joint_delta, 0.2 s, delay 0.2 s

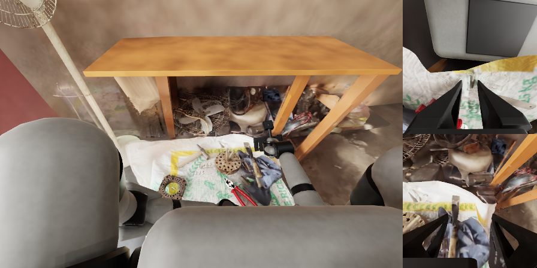R joints 5 14 1 -98 1 41 -1, 598 -277 151, 75 -11 -66, 1 -98 18, 89. L joints -15 16 -86 -84 -78 -2 -65, 226 -81 14, 0 -1 -100, -9 100 -1, 30. Torso joints 360. Base. Camera 62 60 761, 70 -1 -72, -1 -100 0

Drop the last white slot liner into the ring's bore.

L501500500501499500502470 B500500500
